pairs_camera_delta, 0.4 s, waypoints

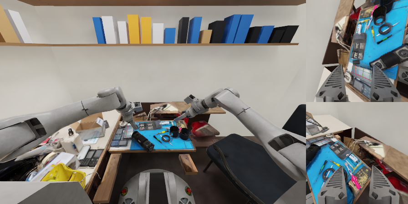R 204 110 811, -43 41 81, 68 -44 58, 107. L -133 138 766, 14 51 85, 25 81 -53, 112. Base. Camera 606, 0 -89 -46

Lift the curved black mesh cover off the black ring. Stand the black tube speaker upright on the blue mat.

R: position x=-8 y=+22 z=-16 rotation rx=-5.3 ry=-9.9 rz=-10.3 grip=+1 | L: position x=+23 y=+28 z=-31 rotation rx=-6.7 ry=+8.2 rz=+22.0 grip=-1 | base forward=+0 left=+0 turn_left=+0.0
